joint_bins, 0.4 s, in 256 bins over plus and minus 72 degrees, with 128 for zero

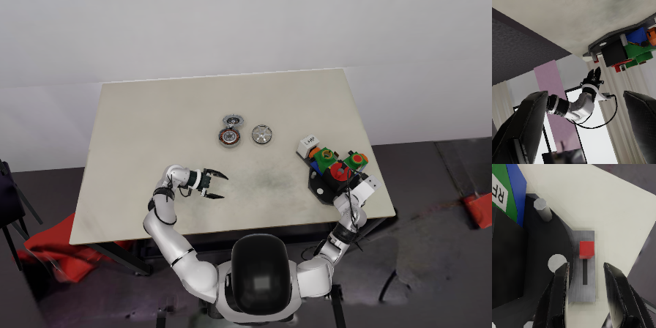R joints -29 -27 -42 0 58 72 -66, 293 -396 77, 39 -59 -71, -84 -54 -1, 30. L joints -93 56 -127 39 90 49 74, 322 89 156, -6 -84 -54, 92 -26 30, 59. Camera -100 35 1049, 49 -3 -87, -5 -100 0

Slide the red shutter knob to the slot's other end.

128 128 128 128 128 128 128 91 128 128 128 128 128 128 128 185
